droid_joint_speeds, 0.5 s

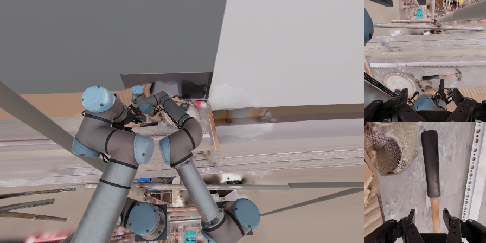R joints 120 -28 36 -105 -77 -59, 677 390 70, -1 26 -97, -100 -1 1, 57. L joints 72 -126 112 -101 -82 -15, 372 279 421, 45 -1 -89, 2 100 0, 88. Camera -76 61 967, 63 -3 -78, -5 -100 0

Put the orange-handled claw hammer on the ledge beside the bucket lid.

[0.00, 0.01, -0.01, 0.01, -0.01, 0.00, 0.33, 0.00, 0.00, 0.00, 0.00, 0.00, 0.00, 0.00]
